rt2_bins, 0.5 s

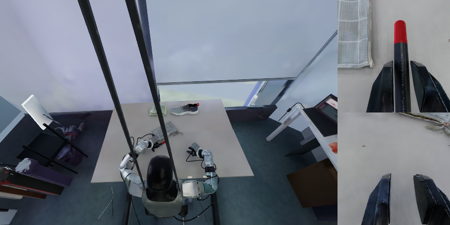R 306 -166 67, 41 74 -54, 87 -49 -1, 26. L 344 76 58, 35 -56 -75, -84 -54 1, 17. Camera -129 -52 1052, 63 4 -77, 4 -100 -2

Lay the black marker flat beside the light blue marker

0 128 128 128 128 128 128 179 126 157 129 129 129 199 248
